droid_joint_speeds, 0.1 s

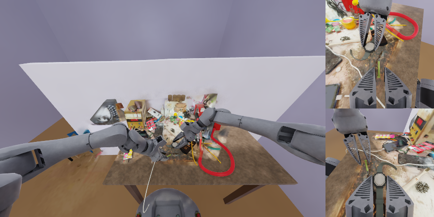R joints 1 -56 -75 -92 24 -11 59, 462 -65 39, -9 63 -77, 99 13 0, 49. L joints 10 61 68 -135 -66 57 9, 378 13 31, 22 -47 -85, -90 -44 1, 32. Base. Camera 54 26 663, 82 0 -58, -1 -100 -2

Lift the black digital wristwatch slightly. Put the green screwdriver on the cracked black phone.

[0.00, 0.00, 0.00, 0.00, 0.00, 0.00, 0.00, 0.68, 0.01, 0.00, 0.02, 0.02, 0.05, -0.03, 0.00, 0.73, 0.000, 0.000, 0.00]
